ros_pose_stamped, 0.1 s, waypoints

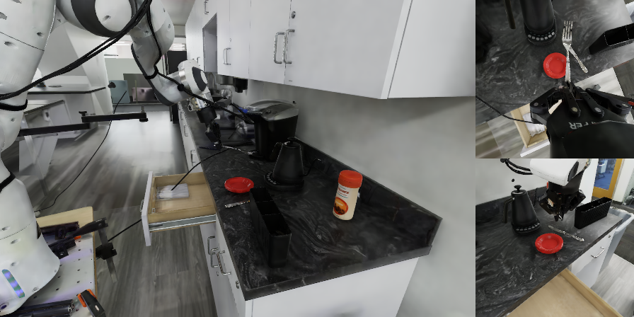R 625 242 402, 27 -24 -93, -65 -76 1, 12. Camera 202 -582 710, 49 79 -37, 85 -53 2
pose: {position: {x: 0.6253, y: 0.2417, z: 0.4021}, orientation: {x: 0.923, y: -0.340, z: 0.168, w: 0.066}}
gripper: {position: 0.0121}

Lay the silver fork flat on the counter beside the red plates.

pose: {position: {x: 0.6463, y: 0.2757, z: 0.3721}, orientation: {x: 0.943, y: -0.262, z: 0.199, w: 0.053}}
gripper: {position: 0.0003}
